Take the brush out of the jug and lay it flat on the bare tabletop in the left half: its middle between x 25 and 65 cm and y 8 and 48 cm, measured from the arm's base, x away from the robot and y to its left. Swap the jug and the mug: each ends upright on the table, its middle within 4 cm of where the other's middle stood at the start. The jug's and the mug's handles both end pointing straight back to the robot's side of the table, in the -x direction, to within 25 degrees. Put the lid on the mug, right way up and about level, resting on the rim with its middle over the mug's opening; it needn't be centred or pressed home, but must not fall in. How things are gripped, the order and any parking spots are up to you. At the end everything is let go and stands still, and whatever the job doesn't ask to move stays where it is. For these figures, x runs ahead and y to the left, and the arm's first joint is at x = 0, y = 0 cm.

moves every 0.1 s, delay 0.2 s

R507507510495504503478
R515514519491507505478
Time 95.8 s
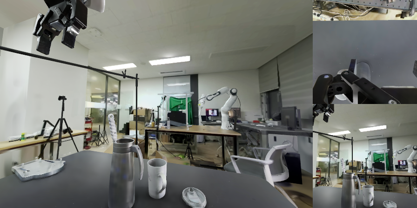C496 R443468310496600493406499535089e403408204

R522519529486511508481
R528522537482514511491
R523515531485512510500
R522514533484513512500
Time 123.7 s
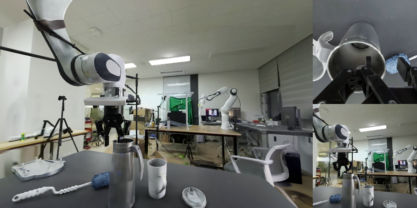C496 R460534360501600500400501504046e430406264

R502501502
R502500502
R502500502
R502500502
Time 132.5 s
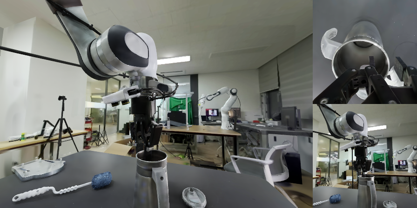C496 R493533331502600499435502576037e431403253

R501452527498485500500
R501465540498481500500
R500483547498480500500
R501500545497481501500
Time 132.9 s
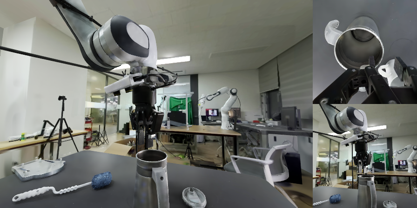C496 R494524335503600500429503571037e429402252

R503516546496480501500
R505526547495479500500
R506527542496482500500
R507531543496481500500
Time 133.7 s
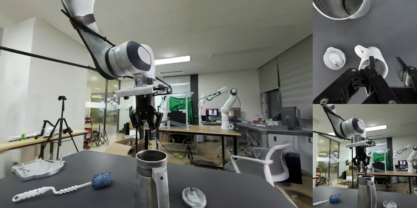C496 R493527356505600499408505538037e437408264

R507538539499482498500
R506530531498487499500
R505528526498490499500
R505525523499491499500
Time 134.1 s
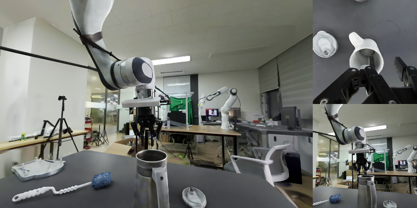C496 R494536365505600500403505522037e443413272

R505524521499492498500
R505523519499493498500
R504521517499494499500
R504519516499495499500
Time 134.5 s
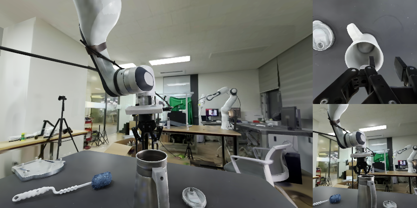C496 R495541370506600500401506514037e446417276

R504517514499495499500
R504517514499495498500
R503517513499495498500
R503516513499496499500
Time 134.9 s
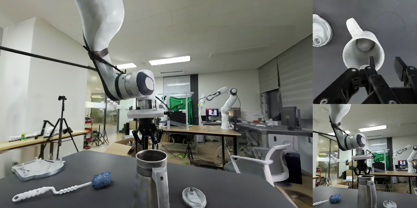C496 R495545372506600500401506509037e448419279

R503514511499497499500
R503511510
R503510509
R502509508
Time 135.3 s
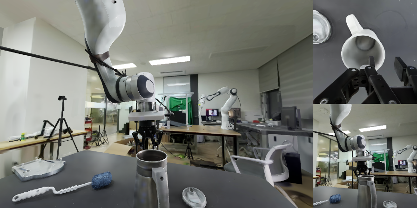C496 R495547373506600500400506507037e449420280

R502508507
R502509507
R502509507
R502509507
R502509507
R502509507
R502508506
R503506504
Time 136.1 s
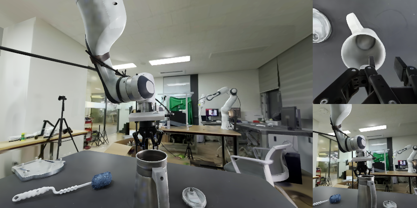C496 R495547374506600500400506506037e449421281

R504503502
R504500500
R504499500
R503499499
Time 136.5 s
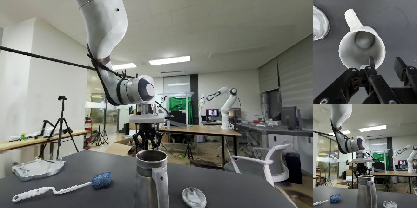C496 R495549375506600500400506505037e450422282

R503499499
R503499498
R503499498
R503500498
R502500498
R502500498
R502500498
R502499498
R502508495
R501516493
R501516493
R500519493
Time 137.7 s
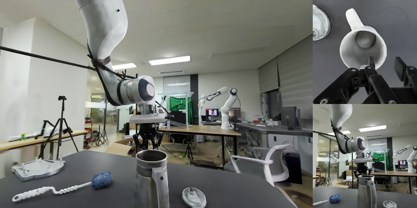C496 R495550375506600500400506505037e450423283

R499518494
R499516495
R499513496
R499508496
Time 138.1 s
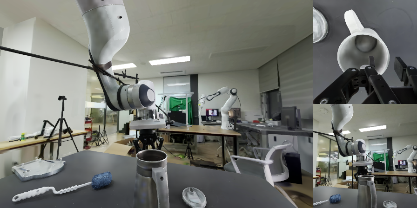C496 R496556375506600500400506504037e451425284

R500507496
R500507496
R500508496
R500509496
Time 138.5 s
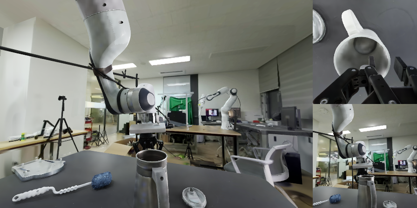C496 R495559375506600500400506503037e452426286

R500507496
R500505497
R500502497
R500500497
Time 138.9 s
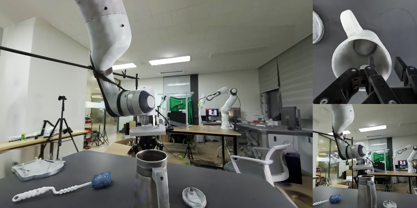C496 R495561374506600500400506503037e452427286

R500499497
R500499497
R500499497
R500499497
R499499497
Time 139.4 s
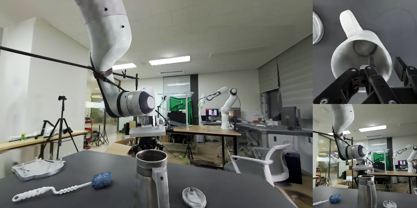C496 R496562374506600500400506504037e452428287

R499499497
R499499497
R499498498
R499497498
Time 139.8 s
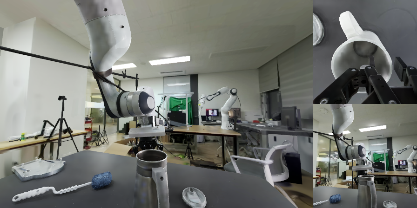C496 R496562374507600499400507505037e452428287

R500497499
R500497499
R500497499500500500463
R499497499500500500463
R499497499500500500467
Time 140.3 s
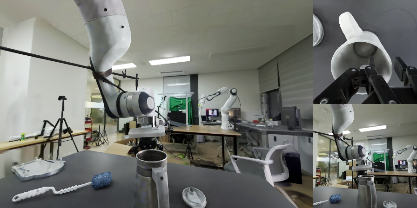C496 R496562374507600499400507505035e452428287

R499497499500500500477
R499497499500500500486
R499497498500500500490
R499497498500500500490
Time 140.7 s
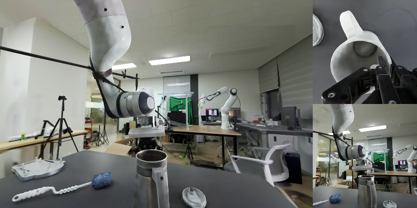C496 R496562374507600499400507506010e452428287

R499497498500500500490
R499497499
R500497499
R500497499
R500497499
R499485500500502500490
R498473500500505500490
R488465498500513500490
R477459496500519500490
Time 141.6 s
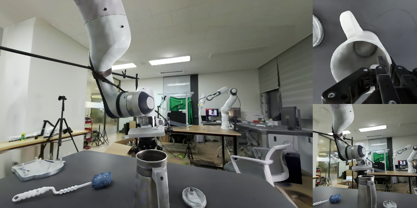C496 R495562374507600500400507507010e452427286

R465466492499524501490
R458475489499526501490
R457483487499527501490
R458489486499528501490
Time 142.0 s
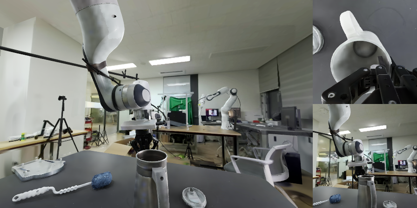C496 R490554374508600499403508525010e447423284

R461491486500528501490
R462491487500528501490
R465496488500527501490
R469500490501525501490
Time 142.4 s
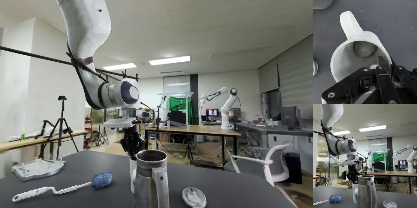C496 R476554370507600496416508553010e440418283

R476502493501520501490
R485506497501515502490
R492507500501511502490
R497507502501508501490
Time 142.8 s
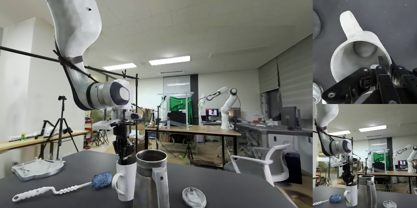C496 R468556367507600494428509569010e437417282

R498508504501507501490
R498507506501505501490
R498508507501503502490
R499509508
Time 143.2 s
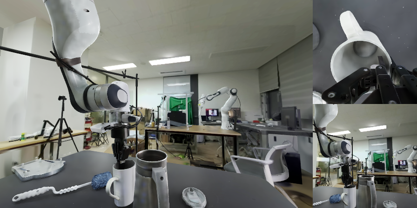C496 R467558365506600494434509575010e436417283

R499509508
R499509508
R499507508
R499504509
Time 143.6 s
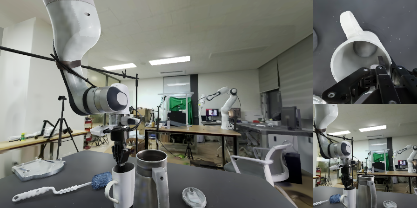C496 R467561365506600494435508575010e437418284

R499501509
R500500509
R500500509
R500500509
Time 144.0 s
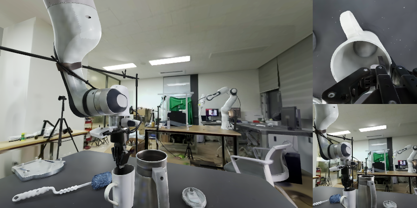C496 R466562365506600494435508576010e437419285

R499500509
R499500509
R500500509
R500500508
R500500508
R500500508
R500500508
R500500508501500501519
R500500508500500501519
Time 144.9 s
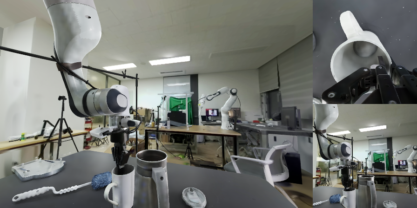C496 R466562365505600494435508576010e437419285

R500500506500499500518
R499502502499499501509
R499504499
R499505497
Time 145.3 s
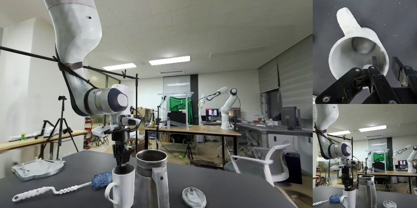C496 R467561368505600496436507576029e437419285

R499505497
R499505497
R499505497
R499505497
R499505497
R499490498
R500474499
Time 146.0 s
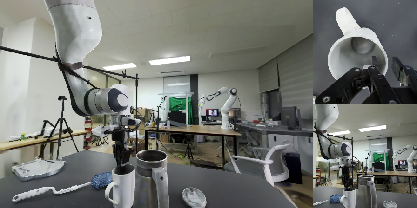C496 R466561368505600495436507576029e437419285

R511458499500496500500
R522446498501492500500
R534455495501489500500
R544469492501488501500
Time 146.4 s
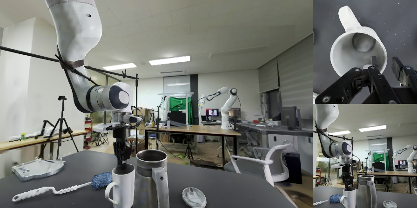C496 R468557369504600494434507575029e437418284

R549484491501487501500
R535494492501491501500
R534501494501490501500
R535506498501489502500
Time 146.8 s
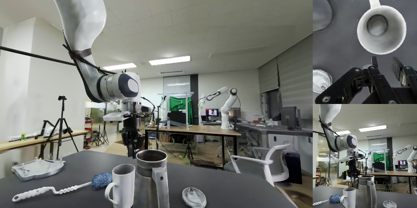C496 R480547367505600496426506567029e438416279

R542510500501487502500
R534509502501490501500
R536513502501490501500
R537516503501488501500
